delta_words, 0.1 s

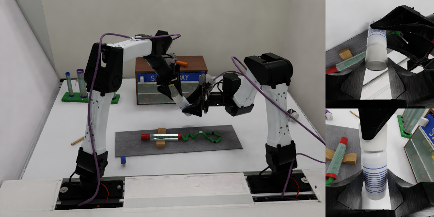R 90 721 1115, -100 4 4, 3 -25 97, 42. L 52 661 1104, 50 84 21, 86 -47 -19, 39. Camera 822, 0 55 84, 100 0 0

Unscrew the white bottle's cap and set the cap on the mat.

R down 3 tipaway 0 close 42 L left 3 down 5 tipnear 13 ccw 20 tipright 5 close 39
